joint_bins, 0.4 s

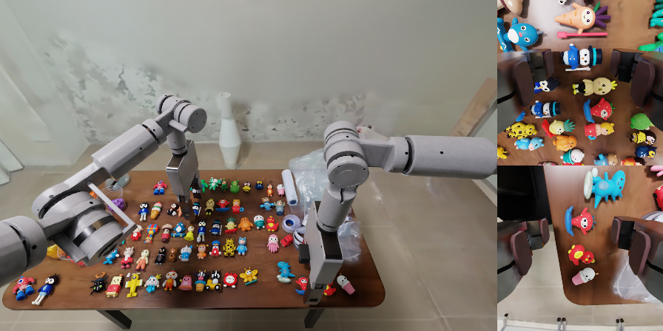R joints -5 77 -4 -92 85 86 -7, 347 -170 63, 0 0 -100, 100 -8 0, 101. L joints -145 -103 130 -48 -25 98 -121, 639 220 36, 0 0 -100, 99 -16 0, 94. Torso joints 309. Base. Camera 60 1 796, 73 0 -68, 0 -100 -1

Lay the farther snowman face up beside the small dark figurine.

128 128 128 128 128 128 128 255 128 133 141 129 116 121 124 235 128 128 128 128
